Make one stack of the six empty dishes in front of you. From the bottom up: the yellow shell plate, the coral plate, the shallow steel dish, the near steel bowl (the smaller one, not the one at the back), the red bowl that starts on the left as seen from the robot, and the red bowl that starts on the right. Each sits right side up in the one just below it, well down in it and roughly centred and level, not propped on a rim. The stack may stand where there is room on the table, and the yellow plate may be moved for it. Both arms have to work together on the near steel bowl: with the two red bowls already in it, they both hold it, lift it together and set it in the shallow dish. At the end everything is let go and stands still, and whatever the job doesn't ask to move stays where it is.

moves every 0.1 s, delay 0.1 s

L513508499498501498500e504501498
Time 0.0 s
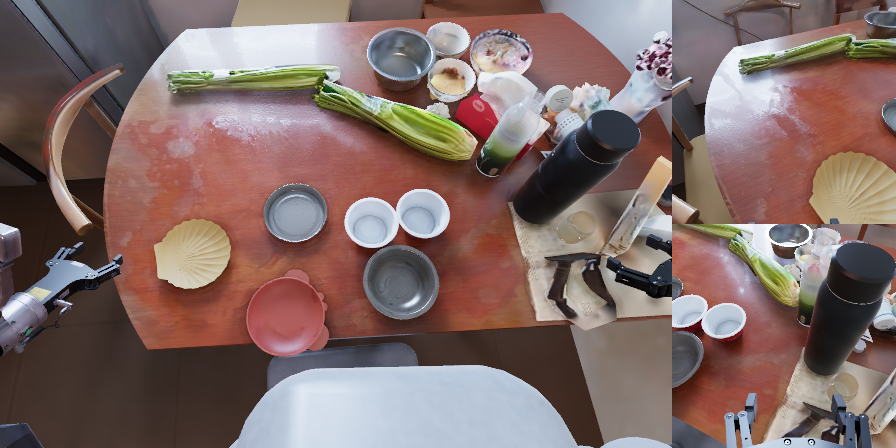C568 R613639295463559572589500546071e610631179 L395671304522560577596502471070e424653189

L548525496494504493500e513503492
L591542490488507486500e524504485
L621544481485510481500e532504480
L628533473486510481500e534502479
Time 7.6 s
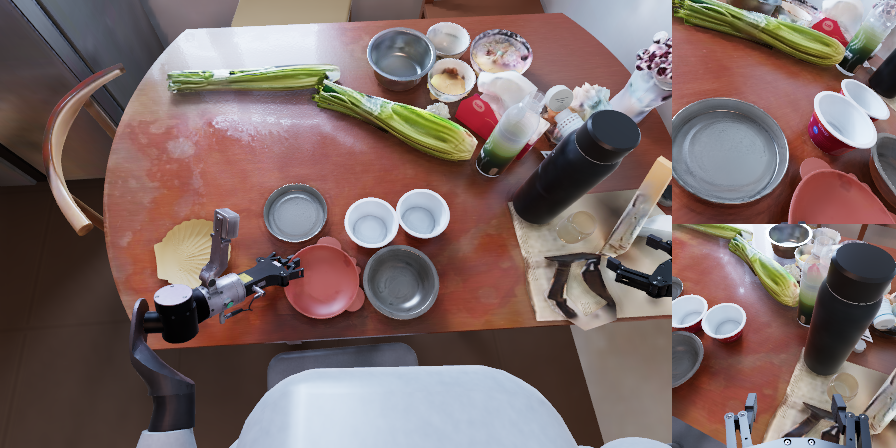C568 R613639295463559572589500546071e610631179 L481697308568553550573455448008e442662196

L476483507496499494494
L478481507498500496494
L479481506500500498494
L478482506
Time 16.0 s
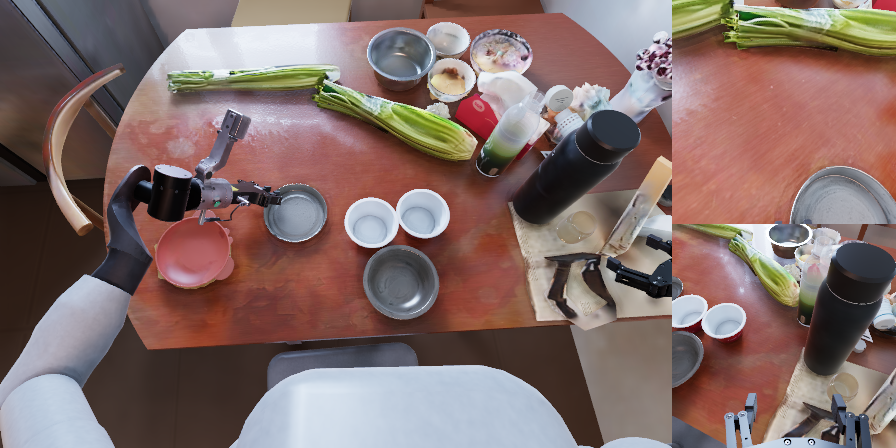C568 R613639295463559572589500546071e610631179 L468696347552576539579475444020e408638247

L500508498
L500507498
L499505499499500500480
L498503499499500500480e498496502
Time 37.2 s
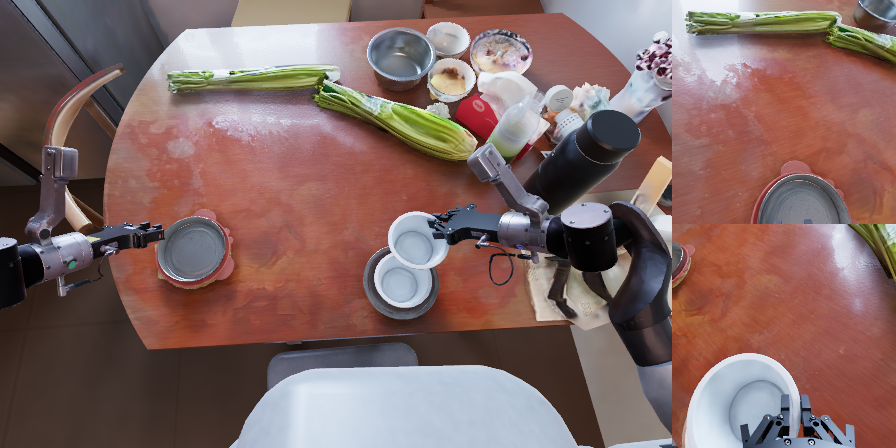C568 R548670319438568538566520572010e626637225 L417671316535576554593475475021e384584211

R496501491500498500491e511485499
R497503488500496499491
R494503485500496500491
R494502485500497500491
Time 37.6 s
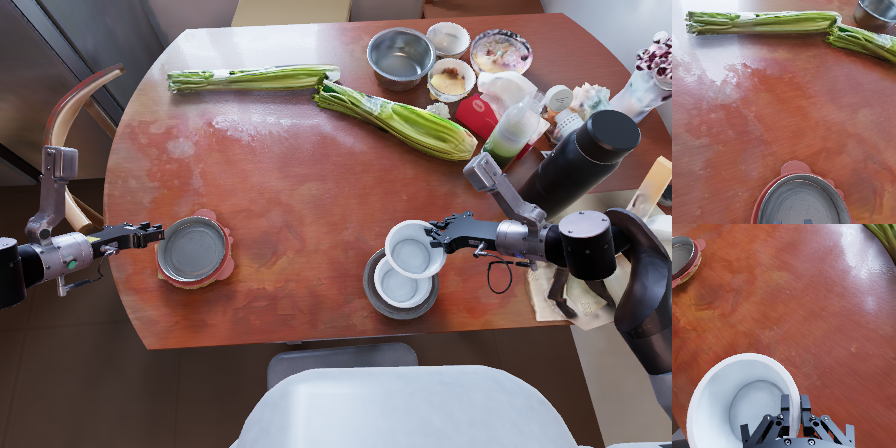C568 R546670315436568536564520574010e629633223 L417671316535576554593475475021e384584211

R494501486499497500491
R494501487500497500491e507488498
R495506490500497500491e508487500
R497514491499497500491
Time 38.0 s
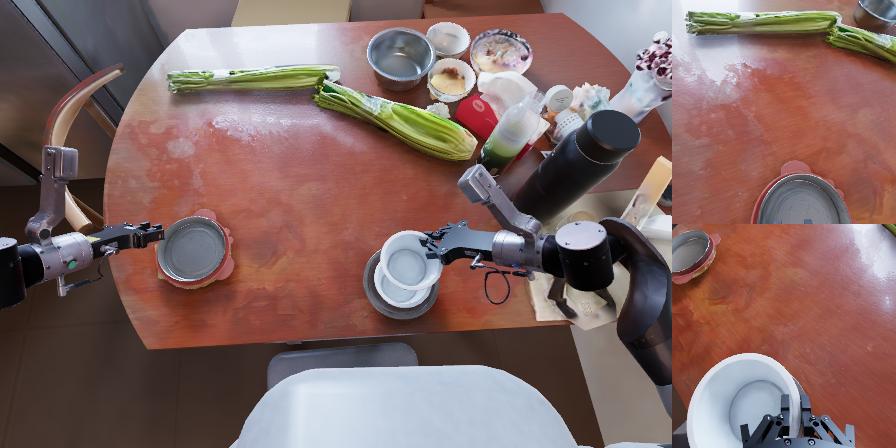C568 R543671310435568534561520577010e630630221 L417671316535576554593475475021e384584211

R498516494499497500491
R498515494
R497513495500498500491
R498514497
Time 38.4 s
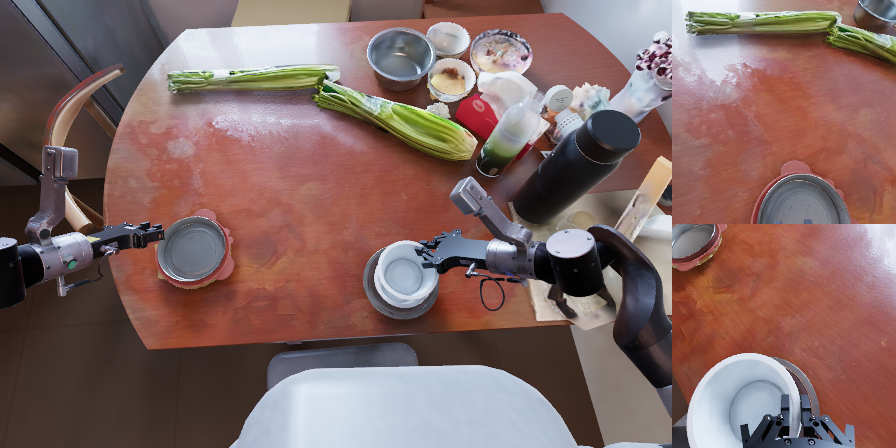C568 R542676308434568532558520579010e631629221 L417671316535576554593475475021e384584211

R500516498
R500513499
R499510499
R499508499
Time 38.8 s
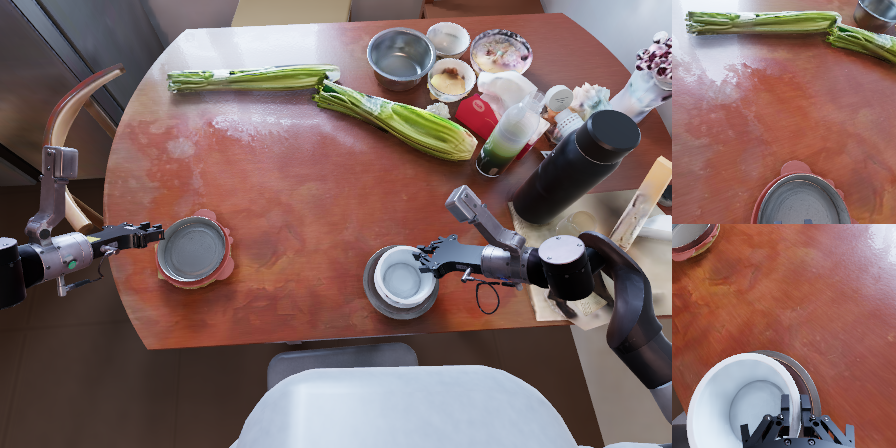C568 R542682307433568531557520580010e631629221 L417671316535576554593475475021e384584211

R499506500
R499504500
R499501501499499500514
R500499501500499500509
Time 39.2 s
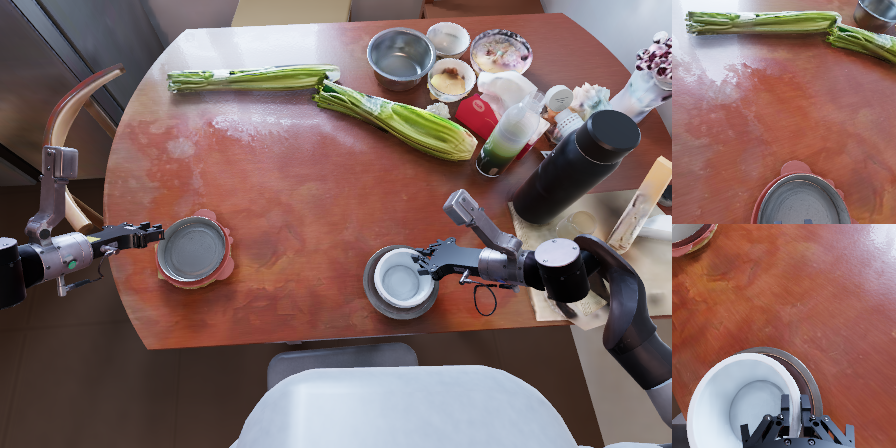C568 R542684307433568530557520580011e631630221 L417671316535576554593475475021e384584211

R501496502500500500510
R501495501
R501488502
R502482504
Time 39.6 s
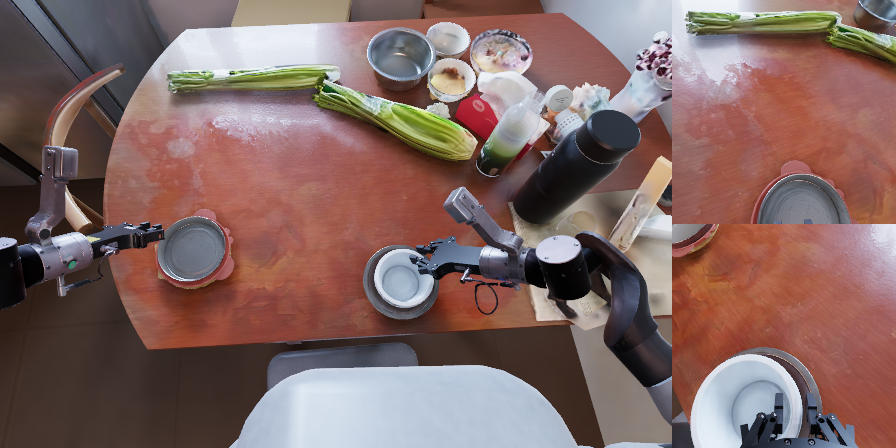C568 R542683307433568530557521580021e631629222 L417671316535576554593475475021e384584211

R505478503
R508476501
R511482498
R512487497
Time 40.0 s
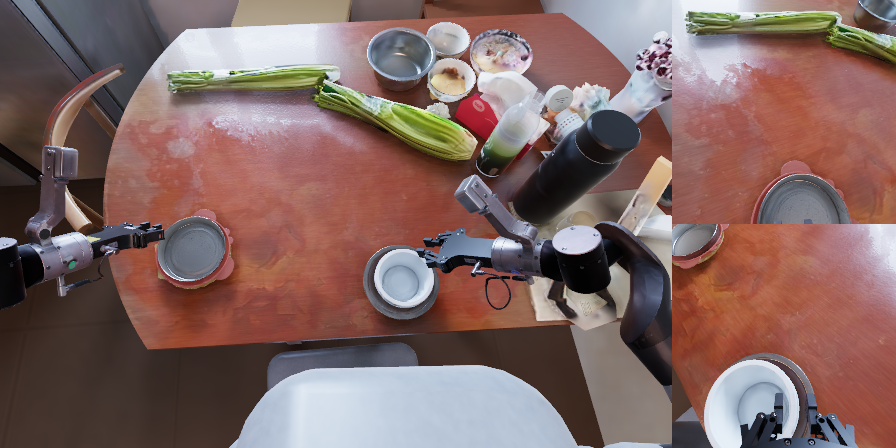C568 R544674308433568530557521580021e632626221 L417671316535576554593475475021e384584211

R507494498
R502498499
hold
hold
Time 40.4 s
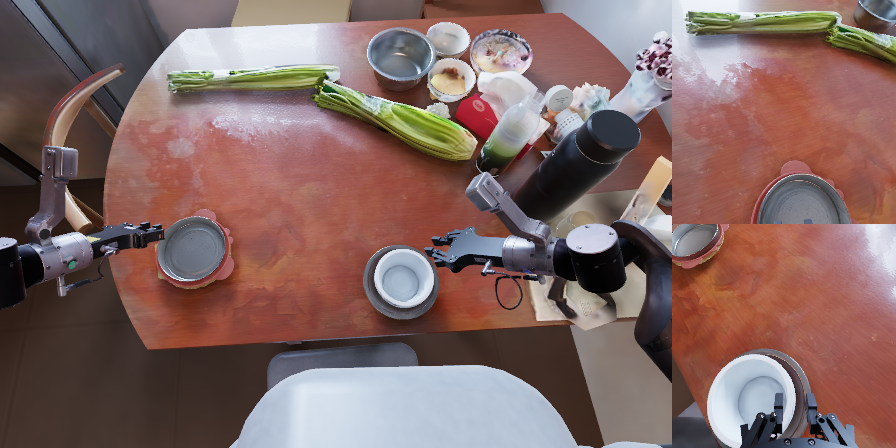C568 R547672307434568530557520580021e633624220 L417671316535576554593475475021e384584211

R501501500498502502500e499502498
R504506500492508506500e496508492
R510515500484515511500e490516484
R515521498478521516500e485522477
R518525495475524519500e481523471
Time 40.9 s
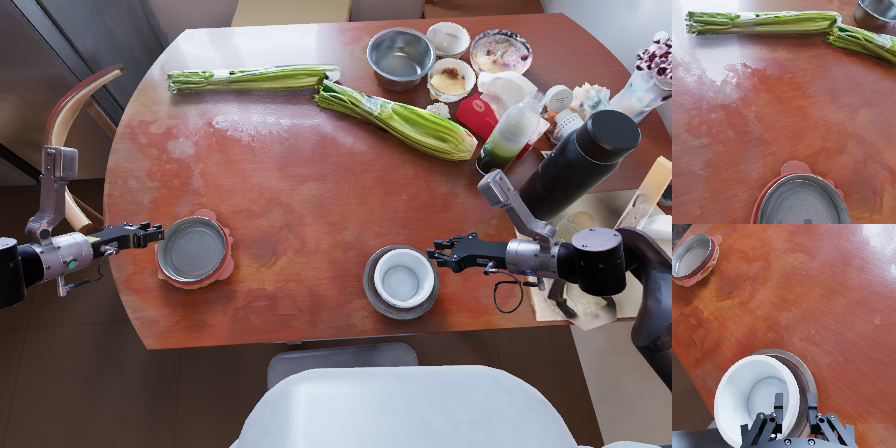C568 R549675307429564529564540566021e631628216 L417671316535576554593475475021e384584211

R519528490473524520500e478523469
R518527486473523520500e477520469
R516523485476521519500e478516471
R513519487482516515500e481511477
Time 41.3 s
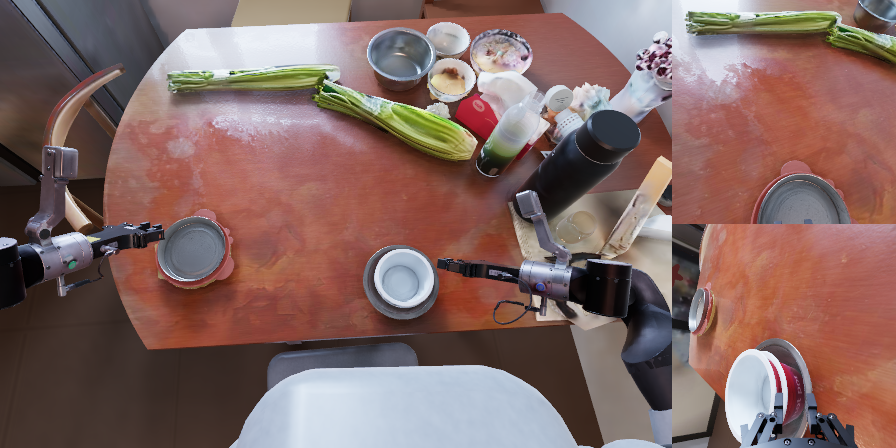C568 R555685302422553532561576522021e623636205 L417671316535576554593475475021e384584211

R509513491489510509500e488507486
R504505496496504504500e495503494
R501501499
hold
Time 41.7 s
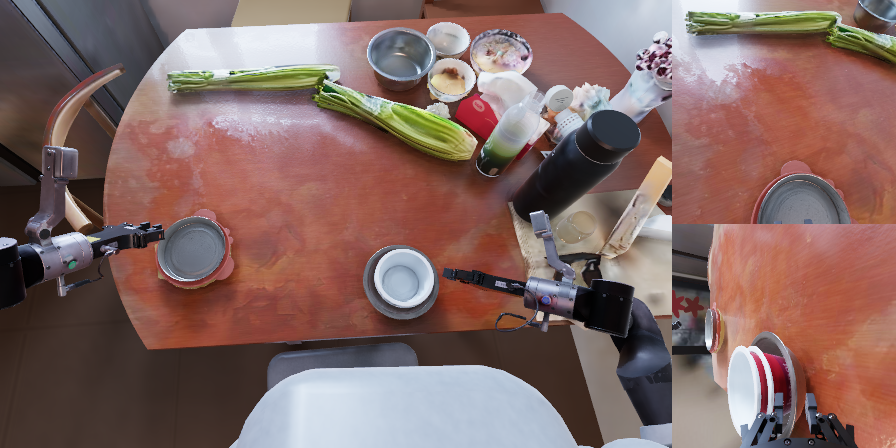C568 R558689299419548534553585505021e618639199 L417671316535576554593475475021e384584211

hold
hold
L505503500500500498500e499505500
L522512500499498492500e498517501
L546522499499495485500e497532503
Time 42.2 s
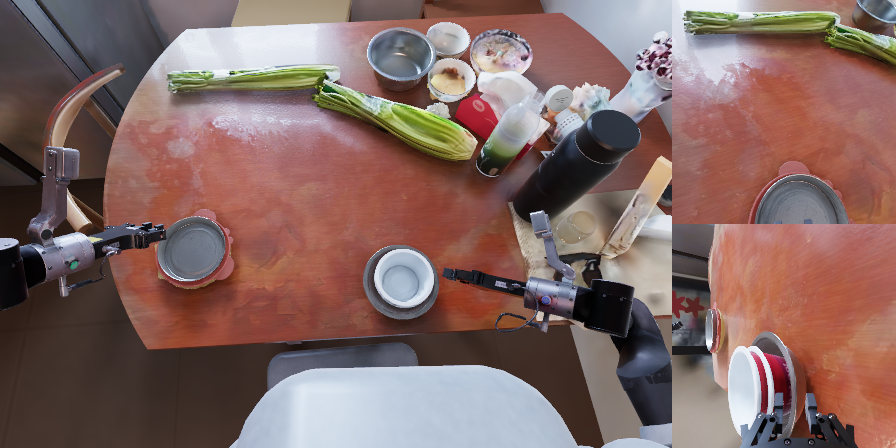C568 R558689299419548534553585505021e618639199 L419672316537575554593472476021e384587211

L571529496497494479500e499544507
L594528494495494474500e502553513
L611523491492495473500e507559519
L622517481489498473500e512559524
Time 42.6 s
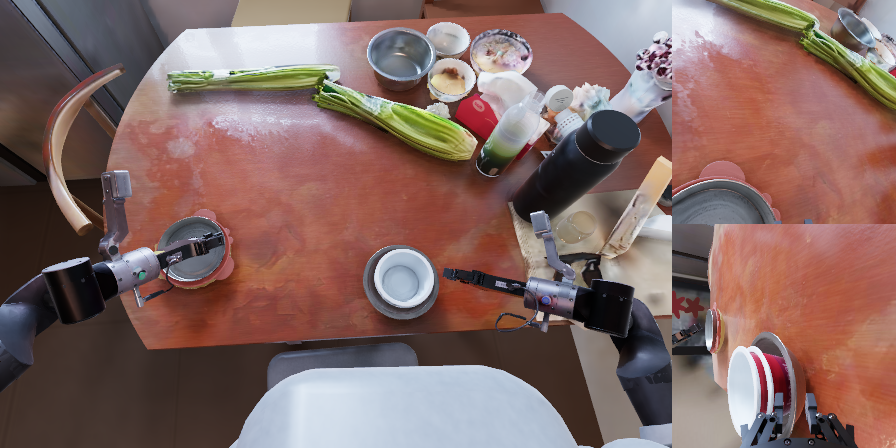C568 R558689299419548534553585505021e618639199 L449683315553565555582444488021e385604215

L625506473487502475500e517554529
L617497466486505479500e520547530
L601491464488506484500e521538529
L576489467490506488500e518527524
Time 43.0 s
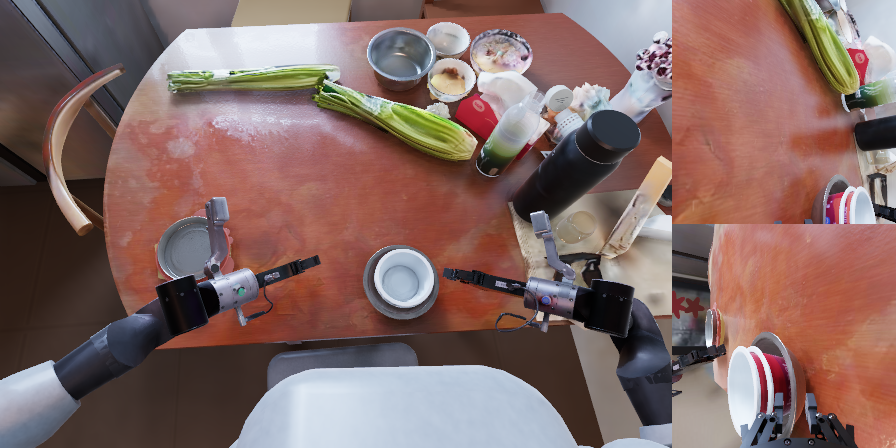C568 R558689299419548534553585505021e618639199 L496686302573555542560420501021e391624225

L546491477494505493500e511515515
L518496491498502498500e505506506
L504499498
hold
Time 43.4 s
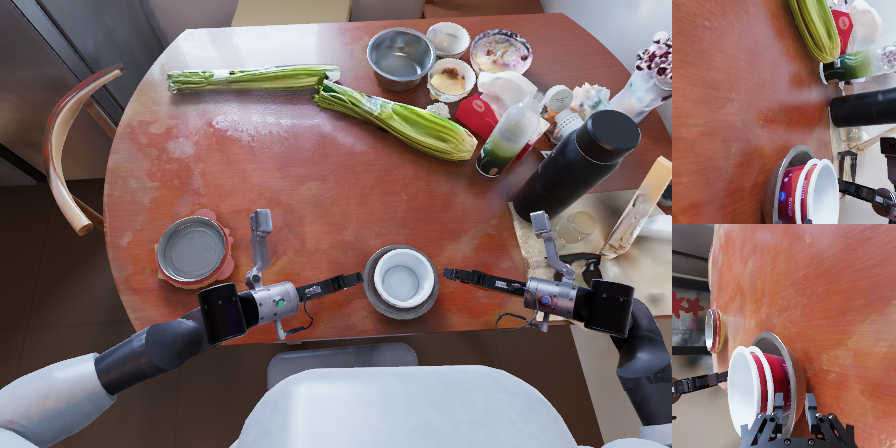C568 R558689299419548534553585505021e618639199 L512684294579551534553415504021e395631231

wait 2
L498505500
L497510500
R498502500e513487505 L500515499
R496504499e516484507 L505516499
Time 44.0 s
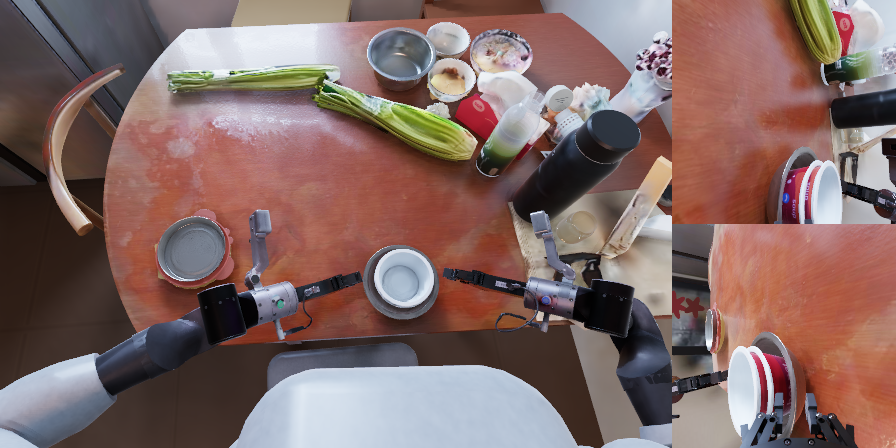C568 R558689299419548535552585505021e618639199 L512685295579551534553415504021e396631231

R495509495 L507515500
R495506496 L505512500
R493506498e507493505 L507510500
R490507499e507494507 L510509500
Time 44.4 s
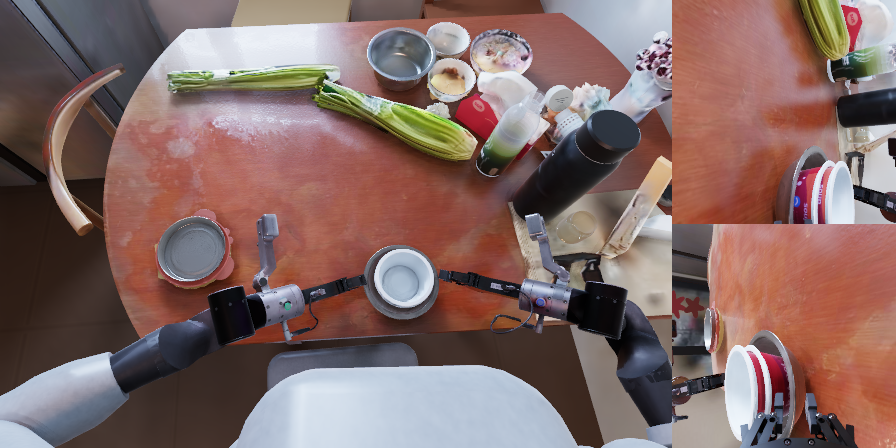C568 R556691299419548535553585505021e622635200 L515690295579551534553415504021e398634232

R490508496 L509508500
R492505498 L507507500
R493503501 L506507500
R494502501 L505505500
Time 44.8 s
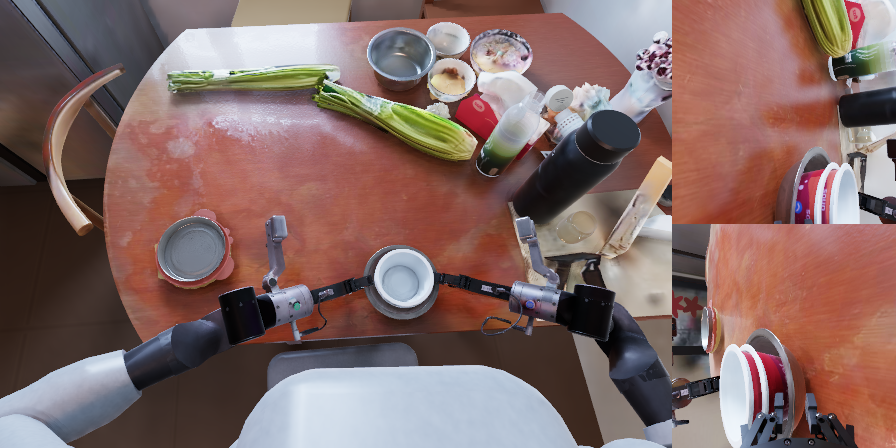C568 R553693298419548534553585505021e623634202 L518692295579551534553415504021e400637233

R495502501e504497504 L503504500
R497501501500500500479e504496504 L500504500500500500479
R499501499499500499479 L499503499500500500479
R500500500500500499489 L499503499500500501489
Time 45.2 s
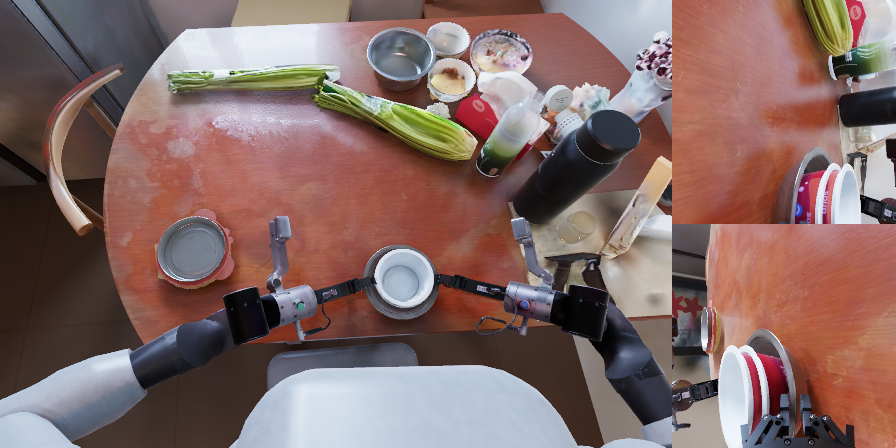C568 R551694298419548534553585504009e624634203 L519693295579551534553415504009e402638234

R500500500500500499494 L499503499500500501494
R500500500500500500494 L499503499500500501494
R500501500500500500494 L499502499500500500494
R499496500 L498497499
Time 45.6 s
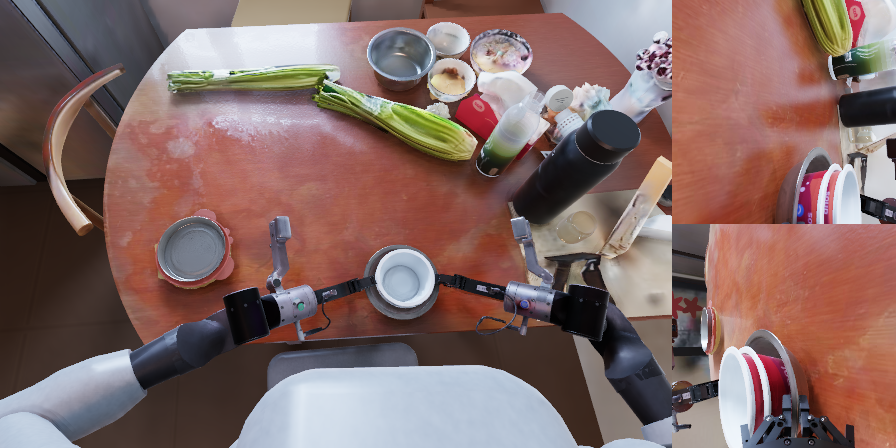C568 R551694298420548535553585504007e623634203 L519693295579551534553415504007e401638234

R497491500 L496493500
R487484502 L487485502
R478479505 L479480504
R468471507 L468472507
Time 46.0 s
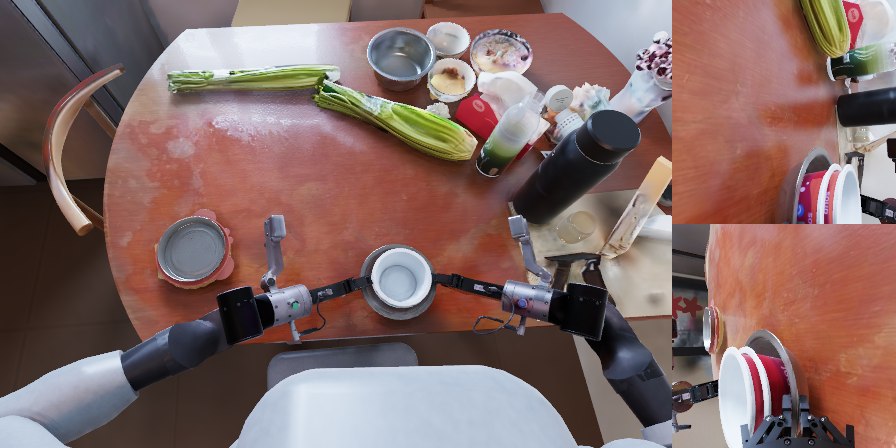C568 R548690298420549534553584503007e623635203 L516690295579551534553415505007e399635232

R460466508e496510512 L460467508
R458464509e496512517 L458465508
R459464508 L459466508
R467471507 L468473507
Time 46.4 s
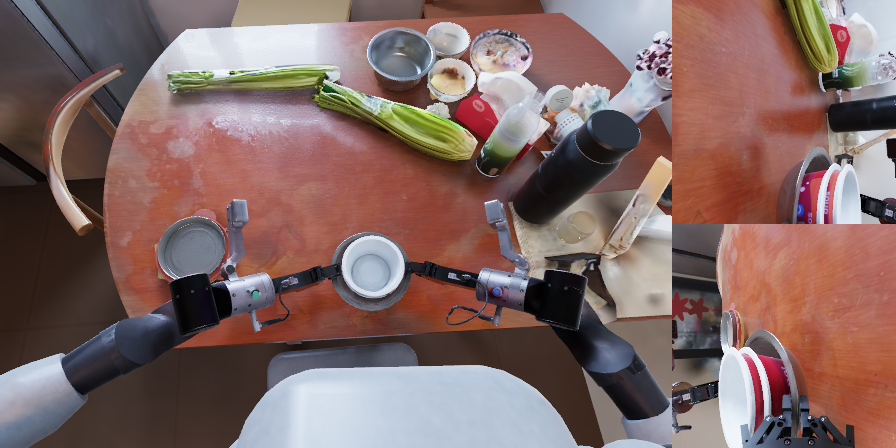C568 R533678300420549534553585503007e621639206 L501678297579551533552415505007e390623227

R475477506 L475479506
R487487504 L487488503
R495493503 L495494502
R499497501 L499498501
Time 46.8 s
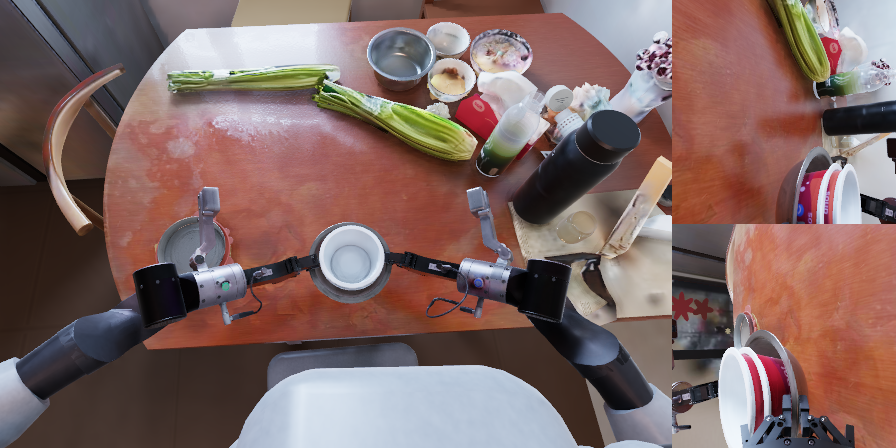C568 R525672302420549534553585504007e619643211 L493671299579551534552415504007e387614224

R499498501 L499498501
R499498501 L500498501
R500498501 L500498501
R500498501
R500498501
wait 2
R494500501 L494501501
R488501502 L488501502
R487501502 L487502502
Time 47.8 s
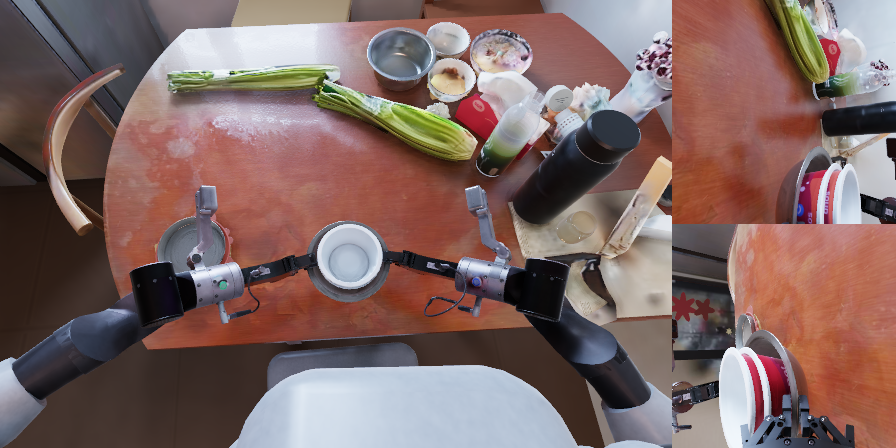C568 R523671302420549535553585504007e619644212 L492671300579550534553415504007e386613223

R487501502 L487502502
R486502502 L486502502
R485502502 L485503502
R485502502 L485503502
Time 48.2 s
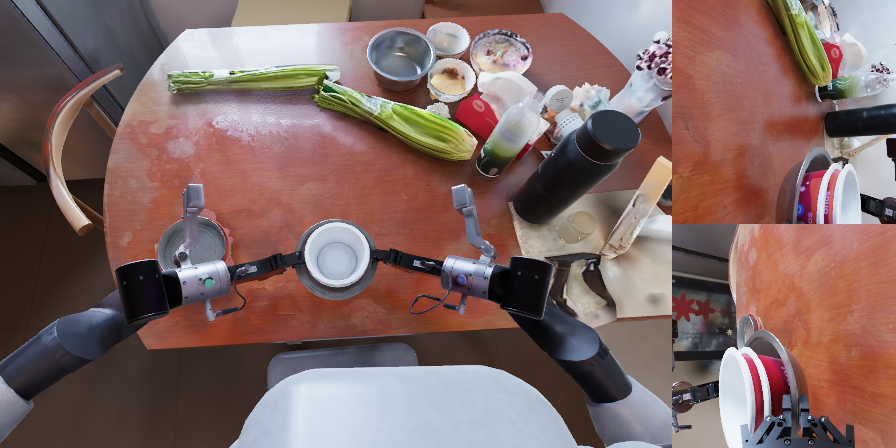C568 R518672303420548535553585504007e616647215 L486671300579550534553415504007e386611221

R485502502 L485503502
R485502502 L485503502
R490502502 L490502501
R490502502 L490502501
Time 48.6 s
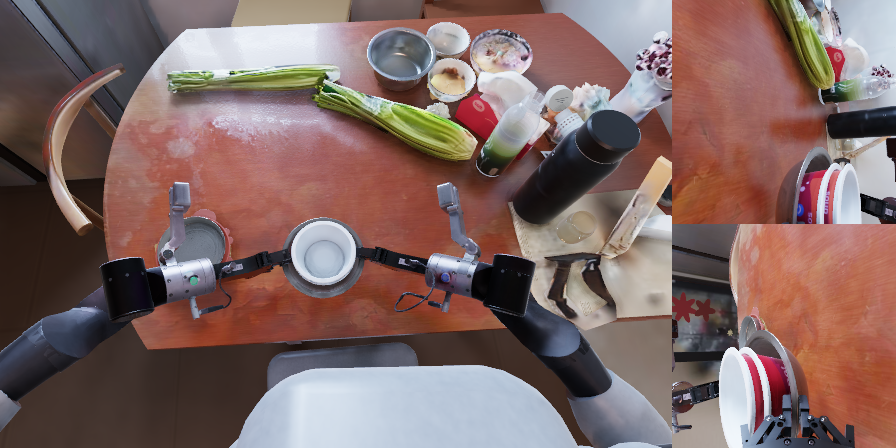C568 R512672304420548535553585504007e612651218 L481672301579550534553415504007e385608220

R487502502 L487503502
R485502502 L485503502
R485502502 L485503502
R485502502 L485503502
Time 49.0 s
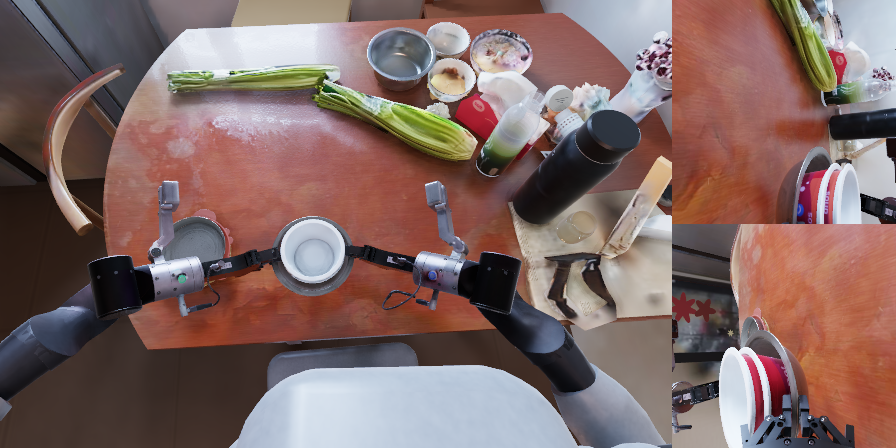C568 R507673305420548535553585504007e608653220 L475672302579550534552415504007e384606219

R485502502 L485503502
R485502502 L485503502
R488502501 L488502501
R488502501 L488502501
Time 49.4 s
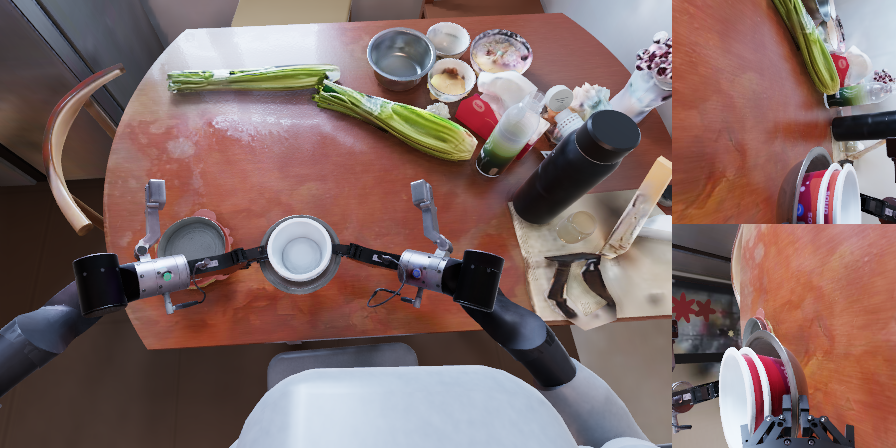C568 R501673306420548535553585504007e604656223 L470673303579550534552415504007e384605218

R486502502 L486503502
R485502502 L485503502
R485502502 L485502502
R485502502 L485502502
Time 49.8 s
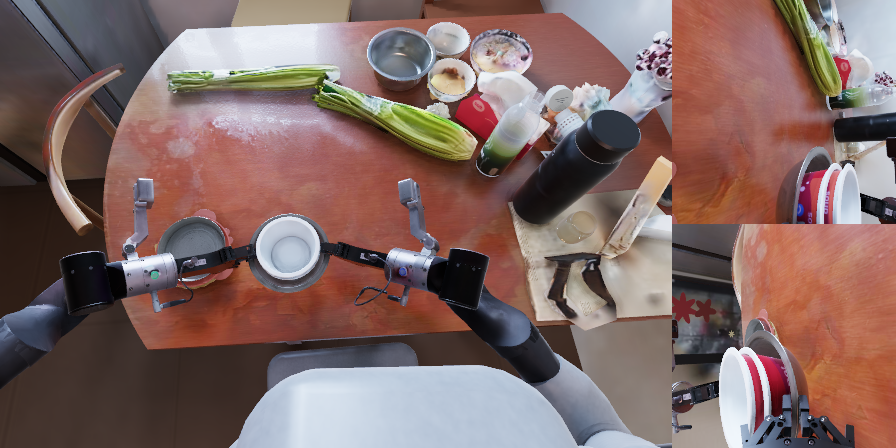C568 R496674307420548535553585504007e600658225 L464673304579550534552415504007e384604217

R485502502 L485503502
R485502502 L485503502
R487502502 L487502502
R487502502 L487502502
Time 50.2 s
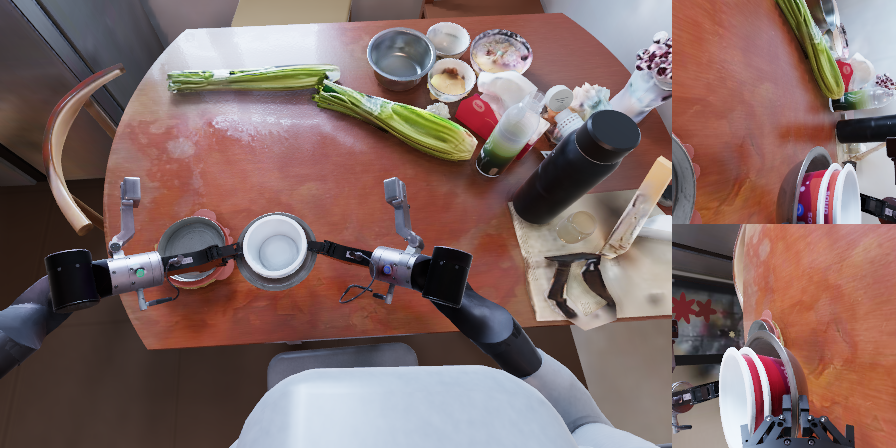C568 R490674308420548535553585504007e595660227 L459674305579550534552415504007e384603217

R486502502 L486502502
R486502502 L486502502
R485502502 L485502502
R485502502 L485503502
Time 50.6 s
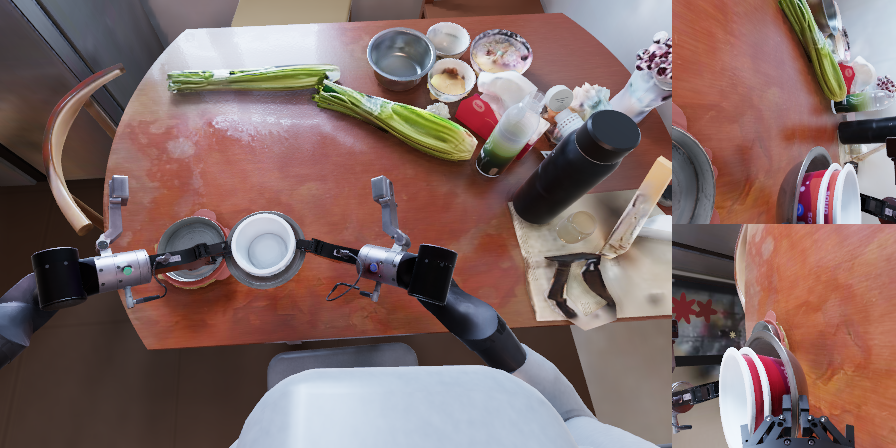C568 R485675309420548535553585504007e591662229 L453674306579550534552415504007e384603217

R485502502 L485503502
R485502502 L485503502
R488502502 L488502502
R488502502 L488502502
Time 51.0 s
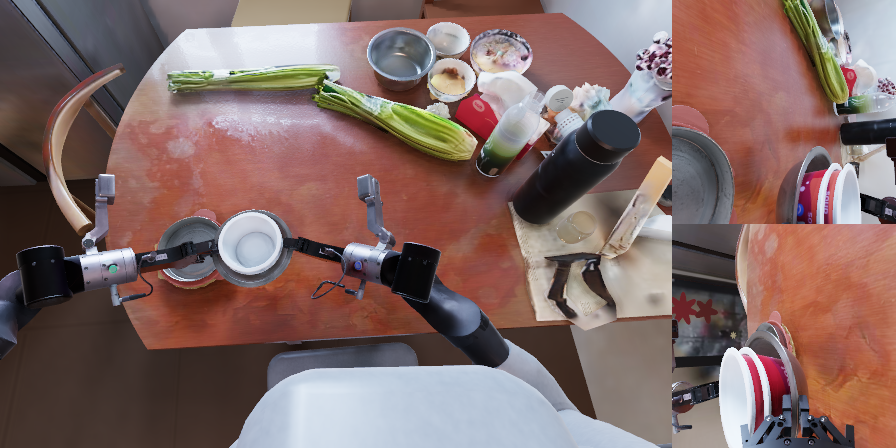C568 R479675309419548534553585504007e586663232 L447675307579550534552415504007e384602217

R487502502 L487503502
R486503502 L486503502
R486503503 L485503503
R485502503 L485503503
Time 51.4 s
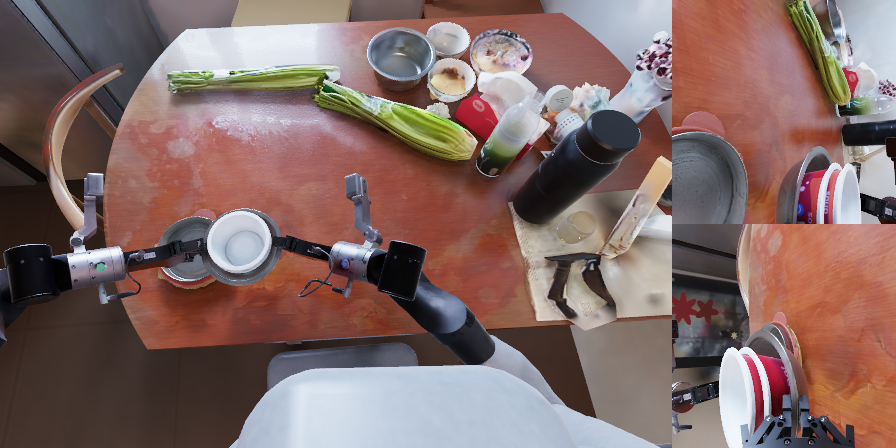C568 R474676310419548534552585504007e582664233 L442675308579550534553415504007e384603217

R486502503 L485503503
R486502502 L486503503
R488502502 L488503502
R488502502 L488503502
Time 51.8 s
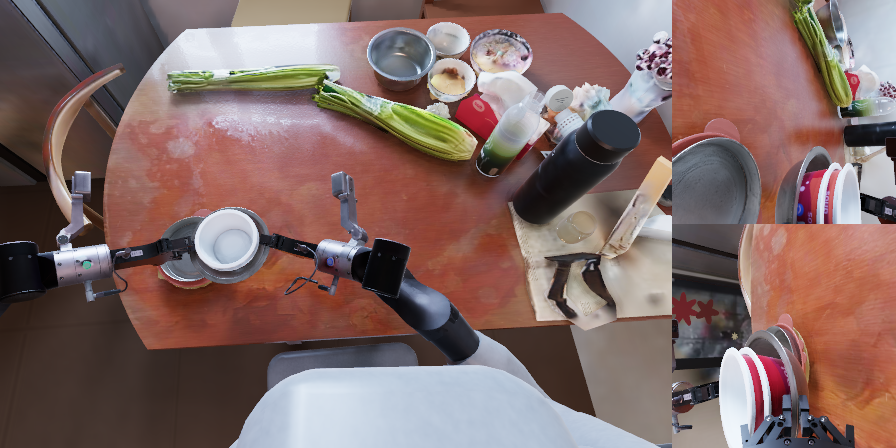C568 R468676311419548534553585504007e577664236 L436676309579550534552415504007e384604218

R487503502 L486503502
R486503502e495498513 L485503503
R486503503e496497515 L485503503
R486502503 L486503503
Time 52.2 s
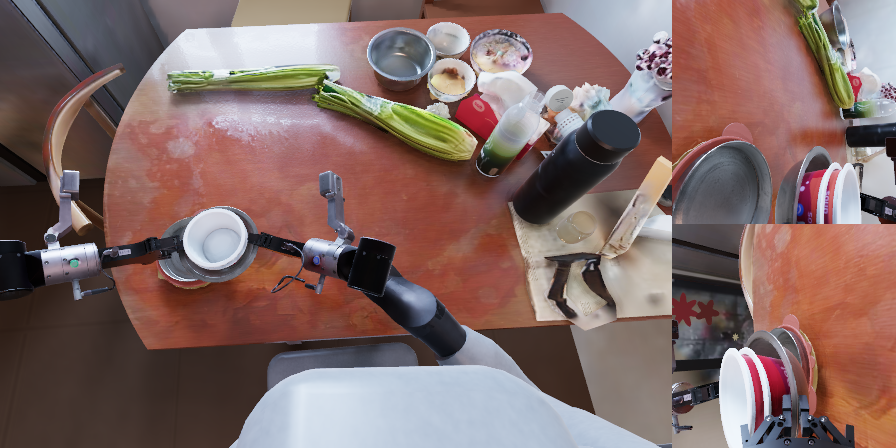C568 R462677312419548535552585504007e574664239 L431676309579550534552415504007e384605218

R486503502 L485503503
R485503502 L485503503
R488502502e497497513 L488502503
R488503502e499496515 L488503503
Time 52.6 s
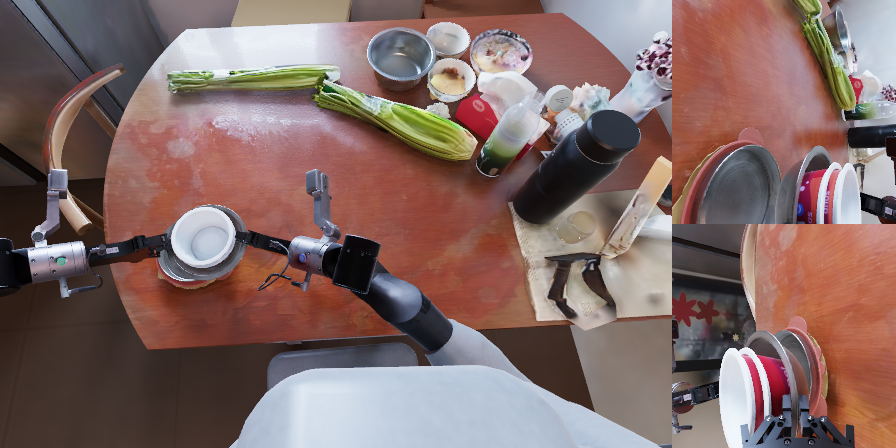C568 R457677313419548534552585504007e571664242 L425677310579551534553415504007e384606220

R488504503 L487504503
R487505502 L486505502
R486505502 L486505503
R486506502e495495514 L486506503
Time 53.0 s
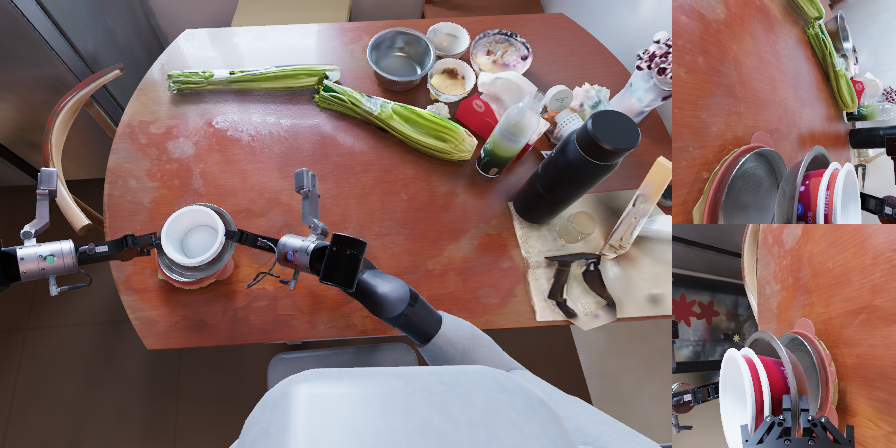C568 R451678314419548534552585504007e569662246 L420678311579550534553415503007e385608222

R486506502e497494517 L486505503
R487505502 L486505502
R492504501 L492504501
R496508500 L495508501
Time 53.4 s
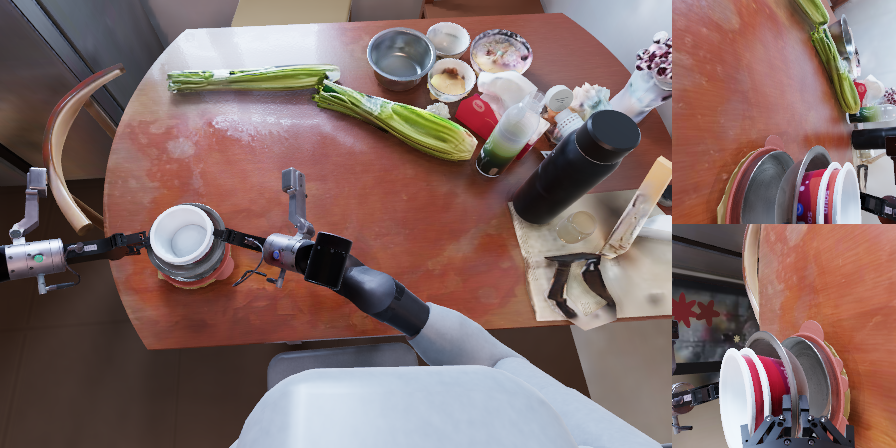C568 R446679315419548534552585504007e566661251 L415679312579550534553415504007e386610224

R496513500e503496509 L496513501
R496517500e504496511 L495516501
R498512501 L498512501
R500510500 L500510500e501500506
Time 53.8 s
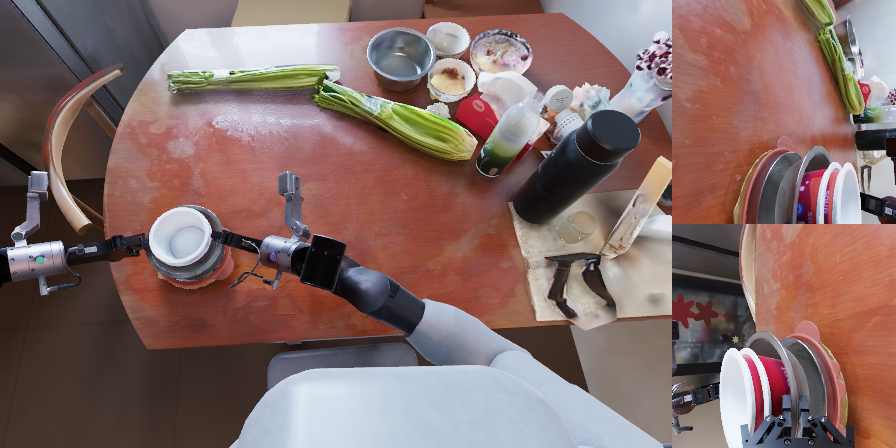C568 R444683315419548535552585504007e567660253 L413683313579550534553415504007e386612226

R501511499 L500510500e501499506
R501509499 L500509500
R501508499e505496508 L501508500
R501505499500499499514e506496510 L500505500499500501514
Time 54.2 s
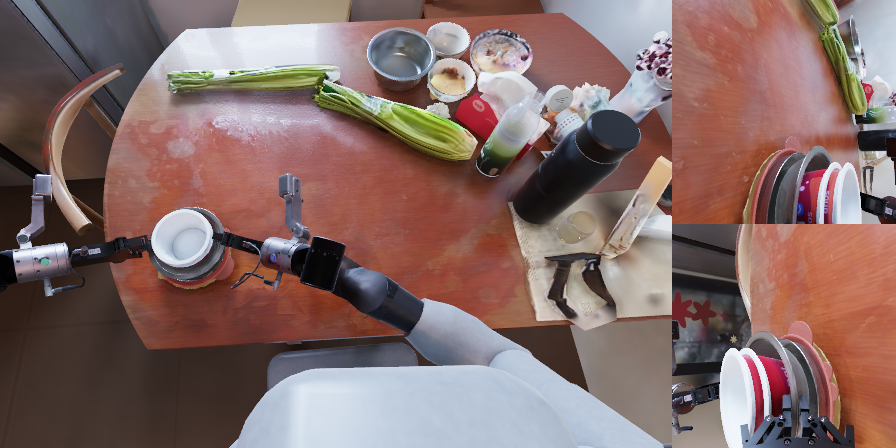C568 R444686315419548535552585504007e567660254 L413686313579550534552415504007e387612228

R501503499501499499508 L500502500500500501508
R503501499500500499510 L499498500500500500510
R505500498 L497496500
R510496499e513497506 L491492499
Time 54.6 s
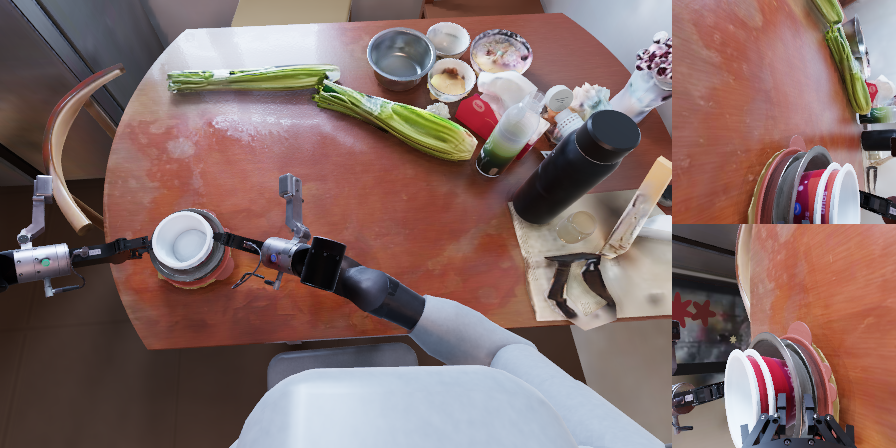C568 R445686316419548535553585505017e569659256 L412687312579552534553416505017e387612228

R515493500e517496506 L486489499
R522484502501499499524 L479482499500500500524
R526477502500499500524 L475475499500500500524
R526472504501500500529 L474470500501499500529
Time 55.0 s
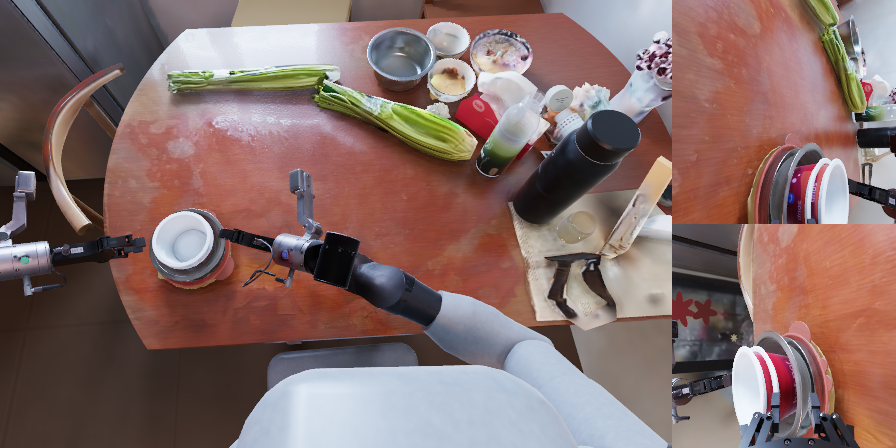C568 R451680316419548534553585504033e575657258 L406681311579551533553415504033e386610228

R523471503501500499517 L477469500501499500517
R516477501500500499513 L484475500501499500513
R511484501500500500506 L490482501501500500506
R505494500 L496492500e499489502
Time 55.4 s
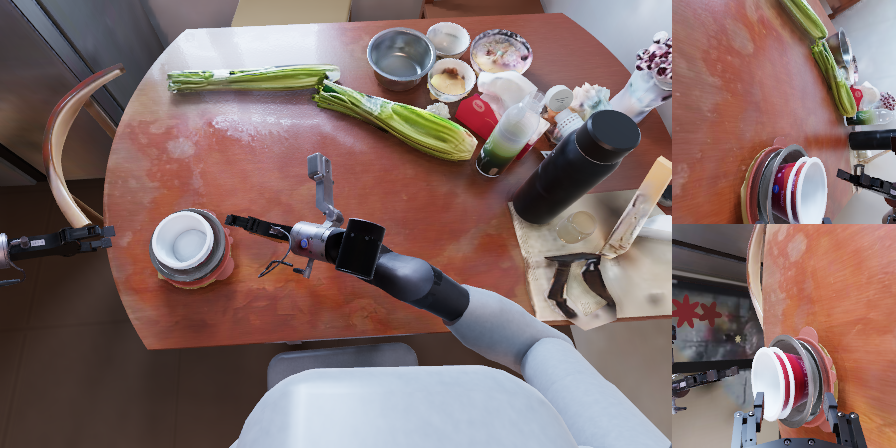C568 R459670317419548534553585504058e581656258 L398670311579551534553416504058e385606228

R503500500 L499496500e499493503
R501502499
R501503499
R501503499
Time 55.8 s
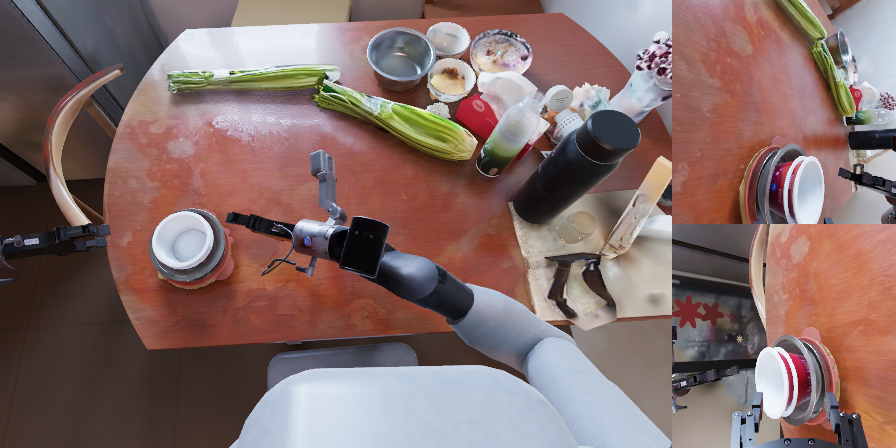C568 R460668317419548534552585505059e582656259 L397669311578552534554416504059e385603228

R501502499
R501502499
hold
hold
hold
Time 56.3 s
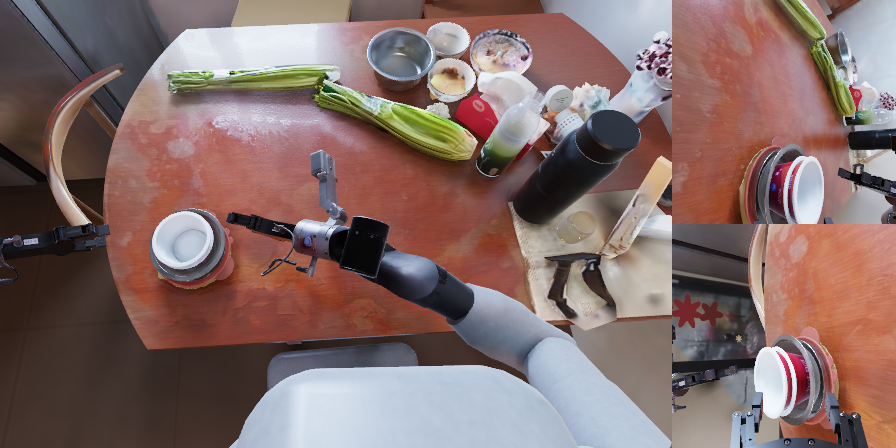C568 R460668317419548534553585505059e582656259 L397669311579552534554416504059e385603228

hold
hold
hold
hold
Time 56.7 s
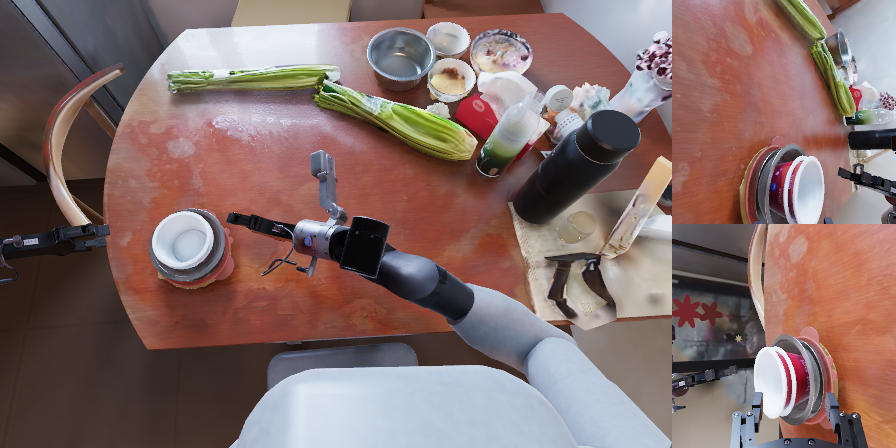C568 R460669317419548534553585505059e582656259 L397669311579552534554416504059e385603228

hold
hold
hold
hold
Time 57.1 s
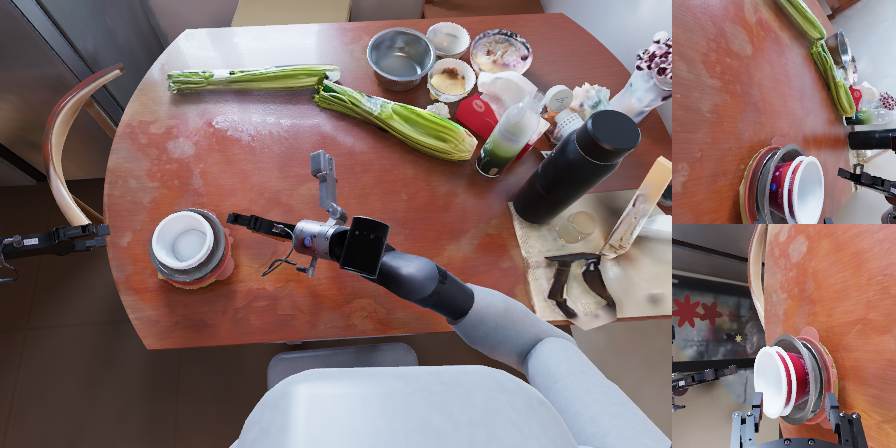C568 R460669317419548534553585505059e582656259 L397669311579551534554416504059e385603228

hold
hold
hold
hold
